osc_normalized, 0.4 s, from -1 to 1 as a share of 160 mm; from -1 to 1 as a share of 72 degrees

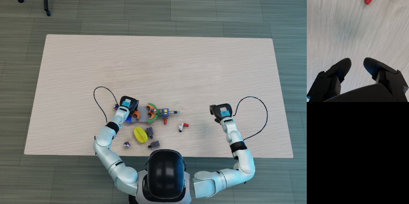R 320 -264 147, 1 1 -100, 90 44 2, 23, tips -11 67 126, -10 96 123, -47 42 56. L 357 165 73, -12 -13 -98, 87 -50 -4, 12, tips 9 70 125, 9 90 127, 46 40 54. Camera 59 57 1200, 30 0 -95, 3 -100 1

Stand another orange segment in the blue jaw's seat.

[0.000, 0.000, 0.000, 0.000, 0.000, 0.000, 0.40, 0.000, 0.000, 0.000, 0.000, 0.000, 0.000, 0.000, 0.000, 0.000, -0.002, 0.002, -0.008, 0.001, -0.001, 0.002, 1.00, 0.000, 0.000, 0.000, 0.000, 0.000, 0.000, 0.000, 0.000, 0.000]
